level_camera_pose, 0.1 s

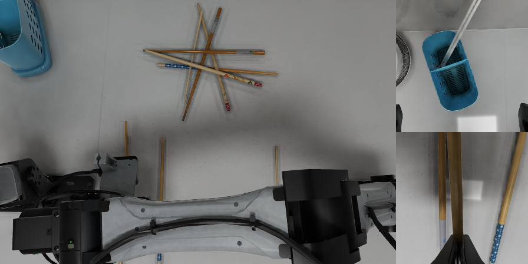R -126 649 -35, -1 100 1, 100 1 6, 7. L -341 417 286, 3 89 45, 100 -1 -4, 98. Camera 712, -1 98 18, 100 1 0
R468662241499600501600501506007 L415604322503589545600499496098

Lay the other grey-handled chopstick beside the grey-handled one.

R467666237501600500600499499003 L415604321
